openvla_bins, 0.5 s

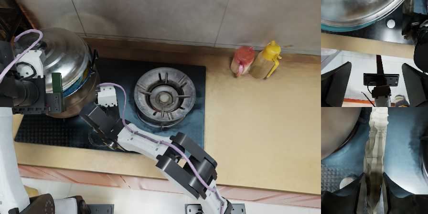R -197 23 889, -22 -46 86, 98 -13 18, 25. L -314 -1 648, 0 -4 100, 100 -3 -1, 87. Camera 895, 0 -44 -90

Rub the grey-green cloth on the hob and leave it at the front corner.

128 124 173 123 132 135 0 128 128 128 128 128 128 255
